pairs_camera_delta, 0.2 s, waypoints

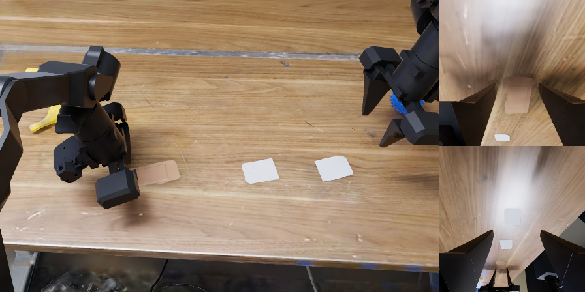R 252 -33 796, -30 64 70, 22 76 -60, 65. L -155 49 851, 23 55 81, -24 -77 59, 59. Camera 717, 0 -62 -79

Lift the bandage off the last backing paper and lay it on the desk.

R: position x=+0 y=+0 z=+0 grip=+2 | L: position x=-2 y=-6 z=-9 rotation rx=+0.1 ry=+0.2 rz=-0.1 grip=+1
